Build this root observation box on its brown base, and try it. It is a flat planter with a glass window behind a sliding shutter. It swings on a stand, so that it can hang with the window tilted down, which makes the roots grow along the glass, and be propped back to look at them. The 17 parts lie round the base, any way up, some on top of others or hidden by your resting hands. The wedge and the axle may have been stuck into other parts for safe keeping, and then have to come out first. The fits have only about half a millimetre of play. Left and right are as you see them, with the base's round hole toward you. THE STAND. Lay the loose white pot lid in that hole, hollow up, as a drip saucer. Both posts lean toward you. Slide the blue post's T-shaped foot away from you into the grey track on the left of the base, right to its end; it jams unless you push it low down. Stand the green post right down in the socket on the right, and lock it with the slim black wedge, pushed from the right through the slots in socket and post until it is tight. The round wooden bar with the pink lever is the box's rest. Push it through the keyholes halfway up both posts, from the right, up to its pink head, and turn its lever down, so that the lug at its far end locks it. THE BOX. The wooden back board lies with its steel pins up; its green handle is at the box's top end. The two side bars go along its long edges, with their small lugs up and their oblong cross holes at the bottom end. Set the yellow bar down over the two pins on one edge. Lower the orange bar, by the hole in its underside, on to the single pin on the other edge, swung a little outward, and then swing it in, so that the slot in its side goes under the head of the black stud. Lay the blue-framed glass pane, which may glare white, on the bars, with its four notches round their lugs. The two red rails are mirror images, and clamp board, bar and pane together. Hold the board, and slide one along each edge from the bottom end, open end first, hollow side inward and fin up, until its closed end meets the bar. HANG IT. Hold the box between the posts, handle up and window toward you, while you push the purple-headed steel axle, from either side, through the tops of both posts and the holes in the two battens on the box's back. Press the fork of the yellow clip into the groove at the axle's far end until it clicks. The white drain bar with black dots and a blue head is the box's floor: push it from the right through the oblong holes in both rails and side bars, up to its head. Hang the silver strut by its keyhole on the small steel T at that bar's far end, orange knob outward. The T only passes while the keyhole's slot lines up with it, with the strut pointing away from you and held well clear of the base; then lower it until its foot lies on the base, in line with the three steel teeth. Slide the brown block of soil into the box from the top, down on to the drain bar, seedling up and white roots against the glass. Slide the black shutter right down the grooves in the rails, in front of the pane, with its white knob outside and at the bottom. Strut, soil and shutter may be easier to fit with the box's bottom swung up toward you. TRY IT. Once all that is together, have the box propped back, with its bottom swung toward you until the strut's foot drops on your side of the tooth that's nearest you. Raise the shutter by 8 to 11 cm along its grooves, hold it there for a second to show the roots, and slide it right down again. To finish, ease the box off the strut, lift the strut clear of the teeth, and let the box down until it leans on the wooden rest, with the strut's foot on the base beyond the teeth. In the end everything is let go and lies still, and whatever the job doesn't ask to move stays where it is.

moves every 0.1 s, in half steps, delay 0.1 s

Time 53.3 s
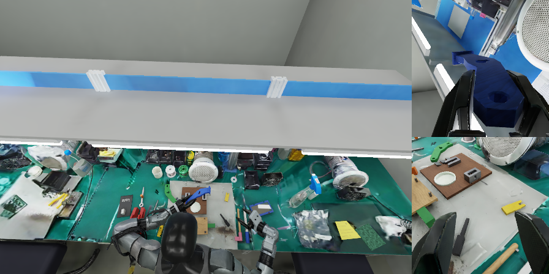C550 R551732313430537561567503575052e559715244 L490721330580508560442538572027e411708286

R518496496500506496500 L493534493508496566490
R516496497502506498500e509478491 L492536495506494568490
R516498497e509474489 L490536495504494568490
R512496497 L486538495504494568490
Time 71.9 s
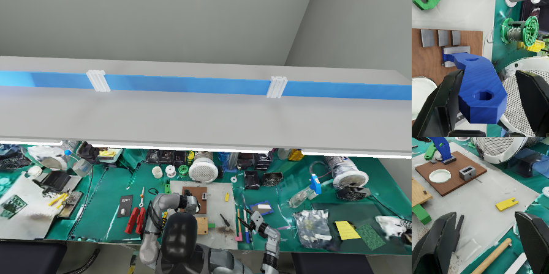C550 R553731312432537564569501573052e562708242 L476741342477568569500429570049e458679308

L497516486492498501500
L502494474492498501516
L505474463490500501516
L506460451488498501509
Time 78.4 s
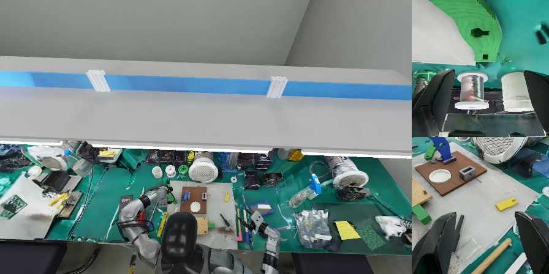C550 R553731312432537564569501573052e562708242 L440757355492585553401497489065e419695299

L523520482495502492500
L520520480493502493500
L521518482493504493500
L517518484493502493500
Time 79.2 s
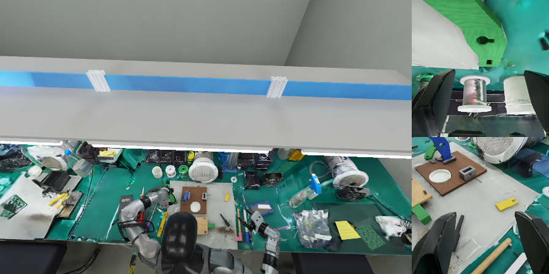C550 R553731312432537564569501573052e562708242 L442758354492585552401497489065e419695299

L509508493493504493500
L510506495495502492500
L510506495495502492500
L511508493495502492500
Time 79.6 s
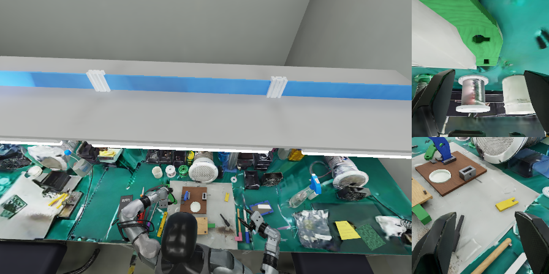C550 R553731312432537564569501573052e562708242 L441757354492585552401496490065e419695299

L511508493495502492500
L513508493495502492500
L515508491495502490500
L515510491495502490500
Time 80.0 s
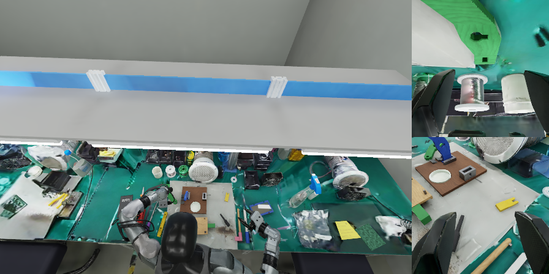C550 R553731312432537564569501573052e562708242 L440757355491585552401496490065e419695299

L517510490495504490500
L517512490495504492500
L515512491495502492500
L515510491495502492500
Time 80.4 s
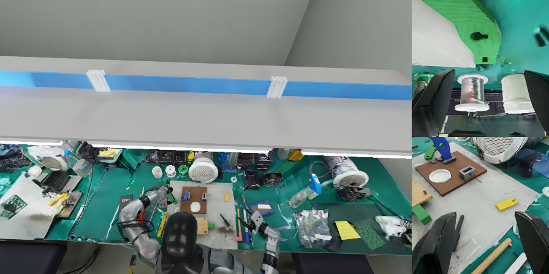C550 R553731312432537564569501573052e562708242 L440757355492585552401497490065e419695299

L517510490495502492500
L517510490495502492500
L517510490495502492500
L517510490495502490500
L517510490495504490500
L517510490495504490500
L517510490495502492500
L515510491495502492500
L515510491495502492500
L517510490497502492500
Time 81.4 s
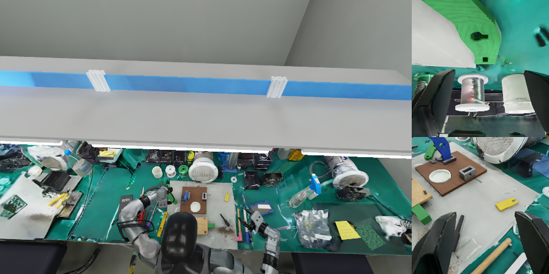C550 R553731312432537564569501573052e562708242 L440757355492585552401497490065e419695299

L517510490497502492500
L517510490495502492500
L515512489495502492500
L515512489493502493500
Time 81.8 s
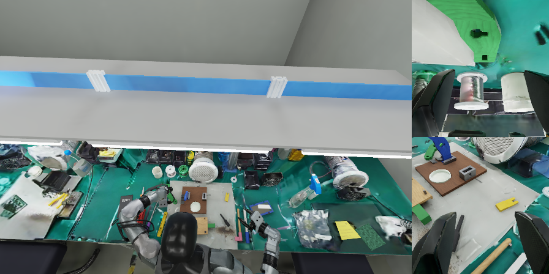C550 R553731312432537564569501573052e562708242 L440757355492585552401497490065e419695299

L515512489495504492500
L515512489495502492500
L517512488495504492500
L515512491495502492500
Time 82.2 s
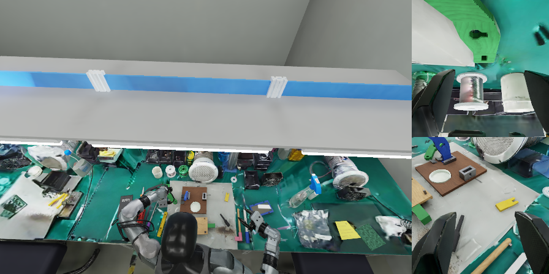C550 R553731312432537564569501573052e562708242 L440757355492585552401497490065e419695299

L515512491495502492500
L517512488495502492500
L517522490493504491500
L518528494493504491500
L516534497493504493500
L512536495494502495500
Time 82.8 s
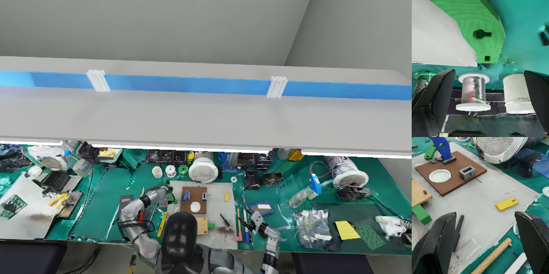C550 R553731312432537564569501573052e562708242 L441758356493585552401498490065e420695300

L509534493494502495500
L509526491495502492500
L511524491495502492500
L513526491495502492500
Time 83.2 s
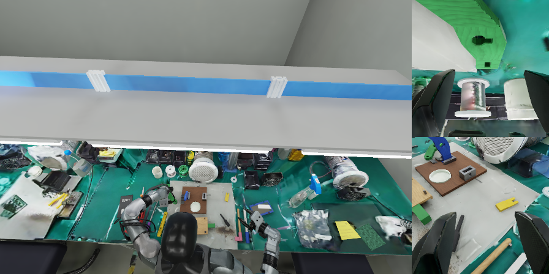C550 R553731312432537564569501573052e562708242 L441760357493585552401497490065e421697301

L511528493494502495500
L511528493494502495500
L509526491494502495500
L509526489493502493500
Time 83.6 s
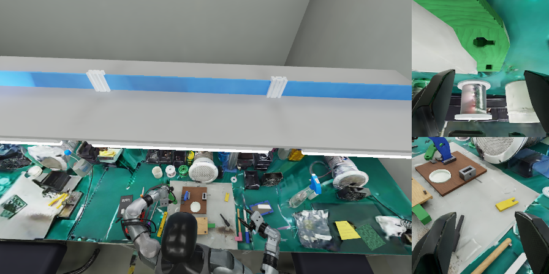C550 R553731312432537564569501573052e562708242 L441762358493585552401497490065e422698301

L511526489493504493500
L513526489493504493500
L513524489494504495500
L513524489494502495500
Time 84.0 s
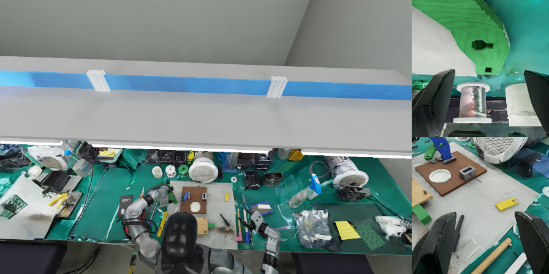C550 R553731312432537564569501573052e562708242 L440763359493585552401498490065e423699302

L513526489494502495500
L511526489493502493500
L511524489493502493500
L511524491495502492500
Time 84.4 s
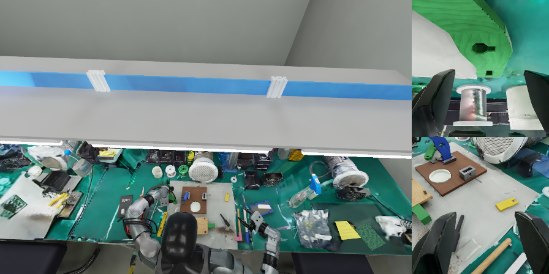C550 R553731312432537564569501573052e562708242 L440764359493585552401498490065e424699302

L513526489494502495500
L511526489494502495500
L511522489495502494500
L511520487493504493500
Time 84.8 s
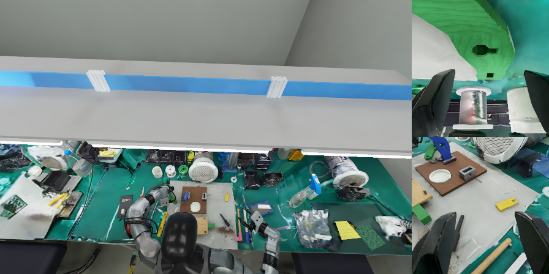C550 R553731312432537564569501573052e562708242 L441765360492585552401497490065e424700303

L513520487493504493500
L511518487493502493500
L513516487495502492500
L515516485495502492500
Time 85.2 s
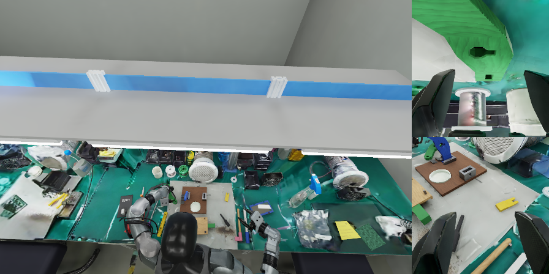C550 R553731312432537564569501573052e562708242 L440766360493585552401497490065e424700303

L515516487495502492500
L513518487494502495500
L513518485494502495500
L513518485494502495500
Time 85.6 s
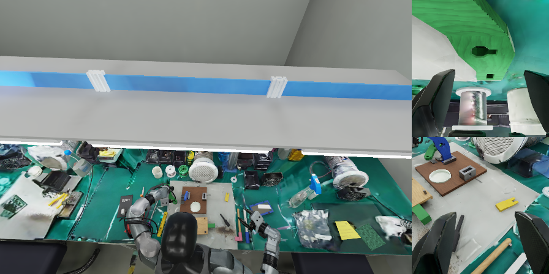C550 R553731312432537564569501573052e562708242 L441766360493585552400498490065e424700303

L513516485493502493500
L511516485495502492500
L513516485495502492500
L513516487495502492500
L513518487494502495500
